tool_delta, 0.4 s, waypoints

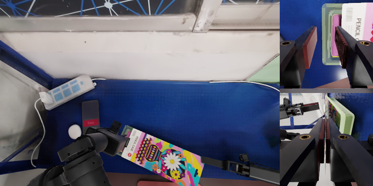R 198 692 -38, -96 14 24, 13 99 -4, 1. L -111 688 48, 6 99 13, 92 -1 -40, 27. Camera 771, -5 95 30, 100 5 0

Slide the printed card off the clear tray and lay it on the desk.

R500500499500500500499 L495494531501492499499
